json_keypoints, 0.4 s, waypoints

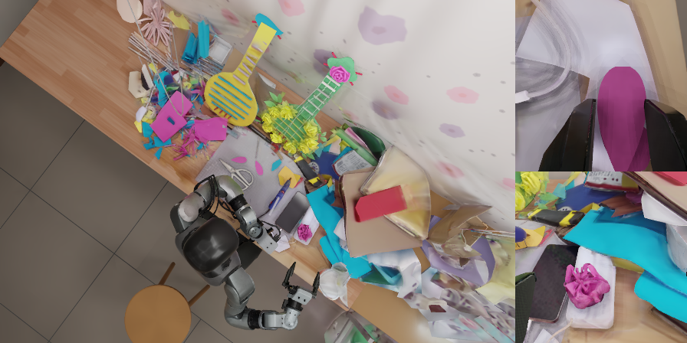R 175 -274 185, 88 40 -26, 40 -91 -6, 82. L 136 -132 22, 4 -58 -81, -100 -6 -1, 25. Camera 219 21 1373, 5 6 -100, 74 -67 0
{"right": {"points": [69.4, -322.2, 216.1, 154.4, -227.5, 187.8, 195.1, -320.6, 181.6]}, "left": {"points": [130.4, -62.3, 120.0, 113.2, -133.0, 22.0, 158.2, -130.5, 22.6]}}

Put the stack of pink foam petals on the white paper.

{"right": {"points": [69.5, -322.3, 216.0, 154.3, -227.5, 187.8, 195.2, -320.5, 181.5]}, "left": {"points": [130.5, -62.7, 120.4, 104.5, -134.4, 22.5, 167.5, -130.8, 23.5]}}
